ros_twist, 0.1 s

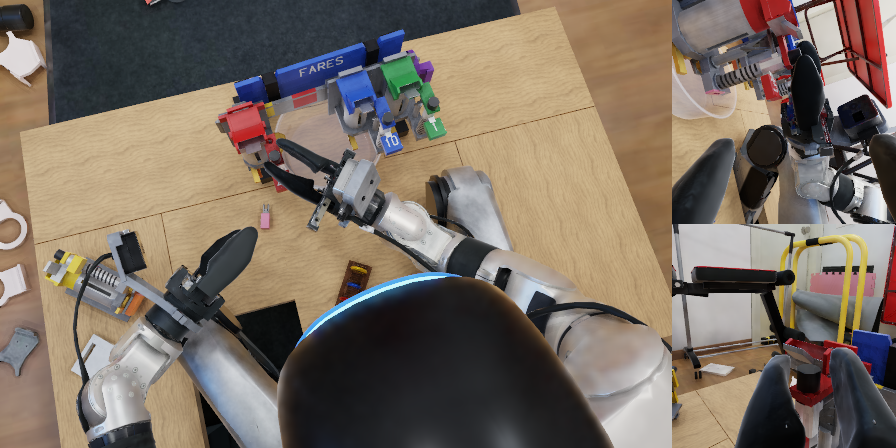R 336 14 375, 73 64 24, 65 -76 2, 21. L 266 91 363, 48 -88 -2, -32 -19 93, 83. Camera 118 34 942, 21 -9 -97, -38 -92 0

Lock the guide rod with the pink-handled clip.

right_twist: {linear: {x: 0.000, y: 0.001, z: 0.003}, angular: {x: 0.00, y: 0.00, z: 0.00}}
right_gripper: {position: 0.020}
left_twist: {linear: {x: 0.000, y: 0.000, z: 0.000}, angular: {x: 0.00, y: 0.00, z: 0.00}}
left_gripper: {position: 0.081}
